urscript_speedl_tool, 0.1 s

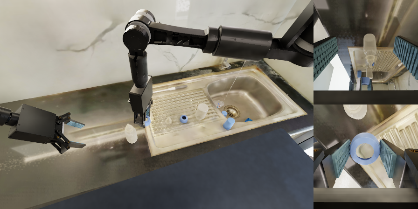R -49 526 324, -1 100 0, 32 1 95, 43. L -284 524 252, 51 84 17, -31 0 95, 77. Base. Head -17 53. Camera 709, 0 79 61, 100 0 0

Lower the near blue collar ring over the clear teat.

speedl(in_tool([0.105, -0.063, 0.025, 0.00, -0.02, -0.01]), a=5) # right
rq_move(143) # right
speedl(in_tool([0.000, 0.000, 0.000, 0.00, 0.00, 0.00]), a=5) # left
rq_move(19) # left
set_base([0.000, 0.000, 0.00])
set_head([0.00, 0.00])
